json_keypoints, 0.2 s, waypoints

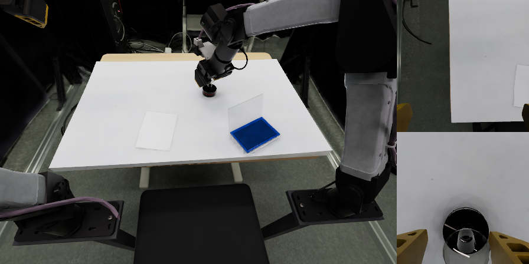R 424 -36 61, 35 22 -91, 52 -85 -1, 53. L 278 357 311, 48 0 -88, -1 -100 -1, 94. Camera -99 47 462, 59 -7 -80, -7 -100 3
{"right": {"points": [382.1, -62.9, 170.1, 404.6, -5.1, 61.0, 442.7, -67.4, 60.4]}, "left": {"points": [220.2, 356.0, 416.1, 277.1, 299.5, 310.2, 278.3, 413.5, 311.4]}}

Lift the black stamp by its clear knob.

{"right": {"points": [380.4, -64.3, 167.5, 402.9, -8.2, 57.8, 440.1, -69.4, 57.5]}}
